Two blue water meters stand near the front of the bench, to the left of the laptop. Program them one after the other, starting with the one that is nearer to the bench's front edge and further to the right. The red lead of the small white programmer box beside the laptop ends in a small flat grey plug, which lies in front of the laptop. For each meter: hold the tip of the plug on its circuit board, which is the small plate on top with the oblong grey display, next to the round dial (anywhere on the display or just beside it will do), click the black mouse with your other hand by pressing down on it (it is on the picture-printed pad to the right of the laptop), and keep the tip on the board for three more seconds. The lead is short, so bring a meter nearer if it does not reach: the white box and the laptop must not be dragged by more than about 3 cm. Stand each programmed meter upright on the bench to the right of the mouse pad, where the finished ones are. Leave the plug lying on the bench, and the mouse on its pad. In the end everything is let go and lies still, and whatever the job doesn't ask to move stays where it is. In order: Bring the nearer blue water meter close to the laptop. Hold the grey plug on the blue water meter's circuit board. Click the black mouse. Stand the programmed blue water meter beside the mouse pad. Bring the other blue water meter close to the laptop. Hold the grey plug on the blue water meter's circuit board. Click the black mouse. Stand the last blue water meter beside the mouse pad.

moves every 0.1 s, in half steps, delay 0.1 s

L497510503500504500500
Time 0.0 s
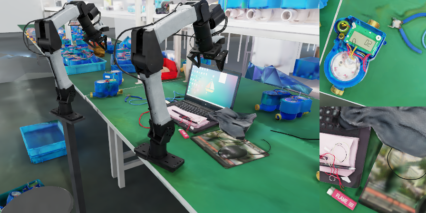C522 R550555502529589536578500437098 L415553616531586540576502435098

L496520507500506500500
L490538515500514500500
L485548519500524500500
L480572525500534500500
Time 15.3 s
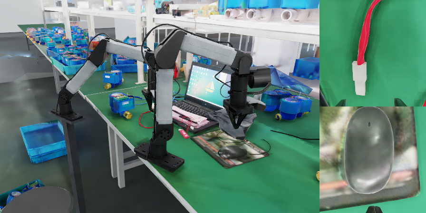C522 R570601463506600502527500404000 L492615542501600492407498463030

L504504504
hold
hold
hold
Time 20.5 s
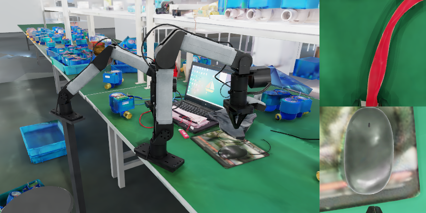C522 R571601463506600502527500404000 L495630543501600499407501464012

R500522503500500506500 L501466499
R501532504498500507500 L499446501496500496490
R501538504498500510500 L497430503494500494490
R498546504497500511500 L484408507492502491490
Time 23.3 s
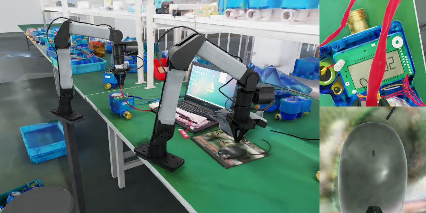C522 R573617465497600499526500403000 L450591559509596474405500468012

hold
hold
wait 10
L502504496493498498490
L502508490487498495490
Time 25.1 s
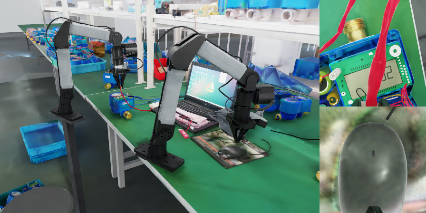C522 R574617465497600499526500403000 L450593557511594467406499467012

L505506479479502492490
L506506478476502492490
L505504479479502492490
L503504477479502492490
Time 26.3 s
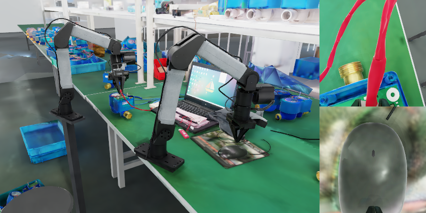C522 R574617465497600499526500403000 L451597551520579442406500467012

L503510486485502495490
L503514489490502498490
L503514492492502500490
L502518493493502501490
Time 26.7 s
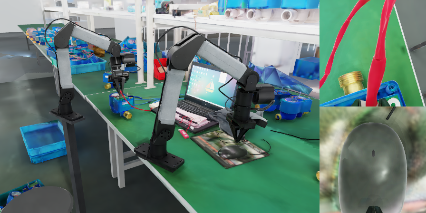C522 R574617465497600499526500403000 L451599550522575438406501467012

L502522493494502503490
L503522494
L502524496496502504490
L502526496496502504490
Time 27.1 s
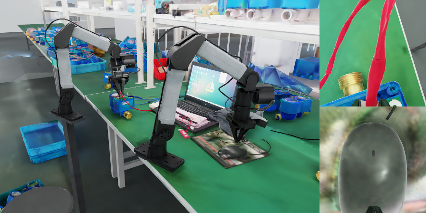C522 R574617465497600499526500403000 L451600550523575438406502467012

L500526494496502504490
L500528494496502504490
L500500500500500500490
hold
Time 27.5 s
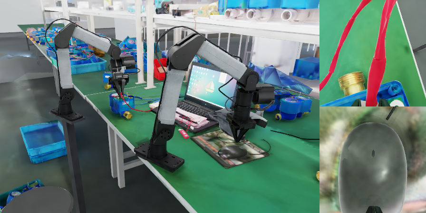C522 R574617465497600499526500403000 L452601550524574437406503467012

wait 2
L500504500
L501506499
L500506500
L500506500
L500506500
L500506500
L500506500
L499506501
L499506501
L500506500
L500506500
L500506500
L500506500
L500506500
L500506500
L500504500
L499504501
L499504501
L500504500
R500506500 L499504501
R500510500 L499504501
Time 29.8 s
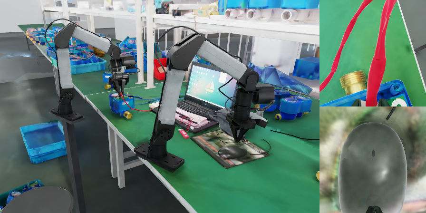C522 R574617465498600499526500403000 L452601550524574438406503467012

R500514500 L499504501
R499516499 L499504501
R499520499 L499504501
R497522500 L499504501
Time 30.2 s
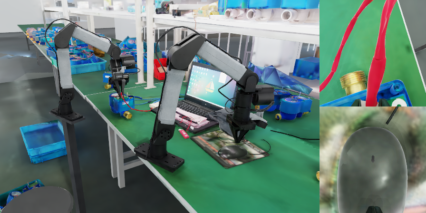C522 R574618465499600500526500403000 L452601550524574438406503467012

R496524498 L499504501
R496526498 L499504501
R496526498 L499504501
R496528498500500506500 L499504501
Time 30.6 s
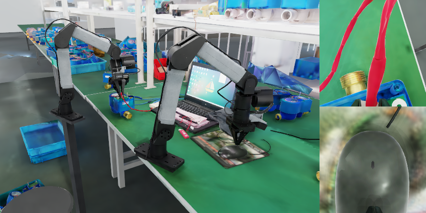C522 R574620465500600500526500403000 L452601550524574438406503467012

R494530500500500506500 L499504501
R493532498500500508500 L499504501
R493534498500500508500 L499504501
R493536498500500508500 L499504501
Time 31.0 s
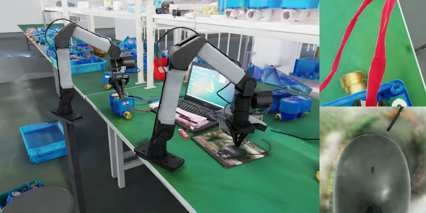C522 R575622465501600500526500403000 L452601550524574438406503467012

R492536497498500510500 L499504501
R492536497498500510500 L499504501
R490542498498500510500 L499504501
R500500500500500500500 L497504500
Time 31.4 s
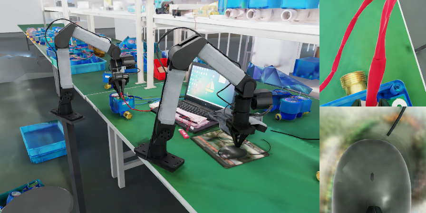C522 R575623465502600500526499403000 L452601550524574438406503467012

R500500500 L497504500
L499504501
L497504500
R500504500 L497504500
R500506500 L499504501
R500506500 L499504501
R500506500 L497504500
R500492500 L497504500
R500478500 L497504500
R503460500 L497504500
R513444502 L497504500
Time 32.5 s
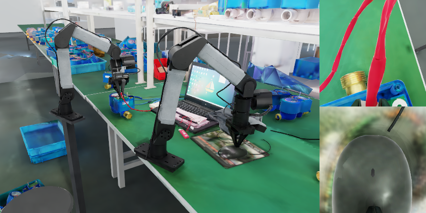C522 R574622465500600500526500403000 L452601550525574438406503467012

R521450502502500490500 L497504500
R521462502502500487500 L497504500
R516476502500500492500 L497504500
R513482502500500494500 L497504500
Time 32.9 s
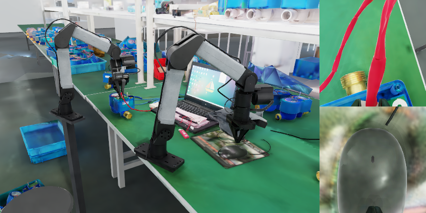C522 R574618465500600500526500403000 L452601550525574438406503467012

R513484502500500494500 L497504500
R513484502 L497504500
R511486500 L497504500
R508488500 L497504500
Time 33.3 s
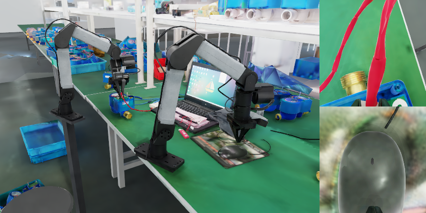C522 R575617465502600500526500403000 L452601550525574438406503467012

R503492500 L497504500
L497504500
L497504500
L497504500
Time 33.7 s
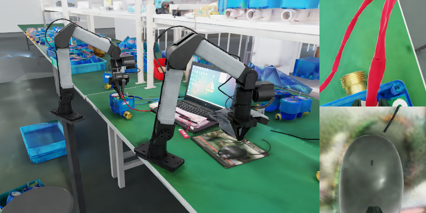C522 R576615465503600500526499403000 L452601550525574438406503467012

R499496501500498500500 L497504500
R497492503501496499500 L497504500
R496482507502488496500 L497504500
R493474510503484494500 L497504500
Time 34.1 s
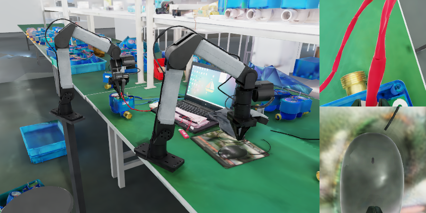C522 R575615465503600500527499404000 L452601550525574438406503467012

R485466517504474493500 L497504500
R481462524504470493500 L497504500
R475460529506464492540 L497504500
R471462536509460492540 L497504500
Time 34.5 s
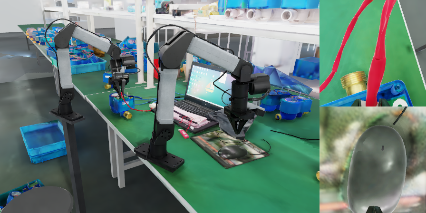C522 R573608467508600501537498407008 L452601550525574438406503467012

R464468540510458493540 L497504500
R456476544510458496540 L497504500
R451486547509458497540 L497504500
R445494547508458500531 L497504500
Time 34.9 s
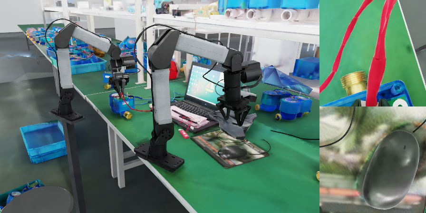C522 R570599473516599506555496417074 L452601550525574438406503467012

R439500547510458502515 L497504500
R439500547511460503505 L497504500
R441498548511460503500 L497504500
R442498547510458504500 L497504500
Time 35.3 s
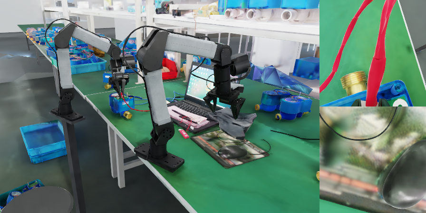C522 R562595480518597513571496430096 L452601550525574438406503467012

R444500545510460504500 L497504500
R445502544510462504500 L497504500
R451506538510466507500 L497504500
R455508531508472509500 L497504500
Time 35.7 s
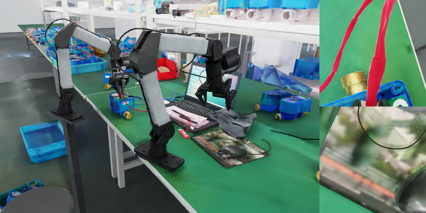C522 R556590487518596521584496445096 L452601550525574438406503467012

R467514523505478509500 L497504500
R473514518505484509500 L497504500
R478518512503490509500 L497504500
R481520507503492509500 L497504500
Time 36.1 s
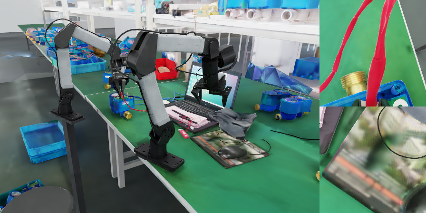C522 R552589491517595525589496454096 L452601550525574438406503467012

R484522504501494510500 L497504500
R486522502501496510500 L497504500
R486522502501496510500 L497504500
R486522502501498510500 L497504500
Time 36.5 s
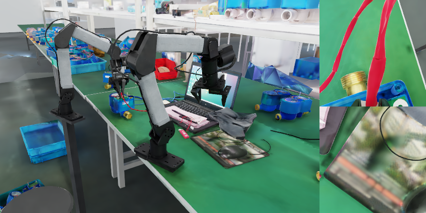C522 R552589491517595525589496455096 L452601550525574438406503467012

R489520503501498510500 L497504500
R494514503501498507500 L497504500
R499508501 L497504500
R500506500 L497504500
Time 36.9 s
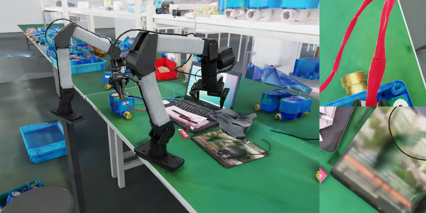C522 R550590492513595527590500457096 L452601550525574438406503467012

R501506499 L497504500
R501504499 L497504500
L497504500
L497504500
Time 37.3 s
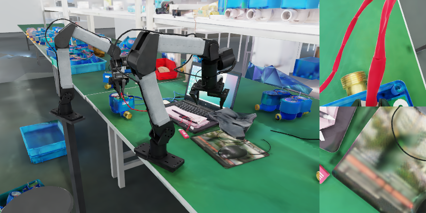C522 R550591492512596527590501457096 L452601550525574438406503467012

L497504500
L497504500
L497498500
L497492500
L500478500503500503490
L504464502
L523452498511498503490
L551438496518498499490
